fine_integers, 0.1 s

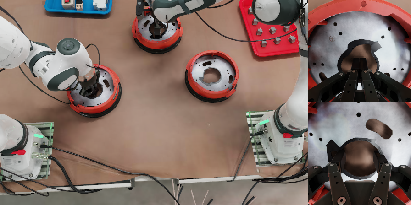R 508 -54 19, -3 2 -100, 99 -11 -3, 56. L 211 246 20, 0 0 -100, 86 -51 0, 0. Camera -249 8 1085, 34 -2 -94, -7 -100 0
50762,-5364,1881,-23161,-20778,138,5557,21104,24617,2007,27251,15611,-4,28

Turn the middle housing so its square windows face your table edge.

50697,-5284,1660,-19486,-24420,-168,7012,21103,24618,2006,27247,15616,-6,0
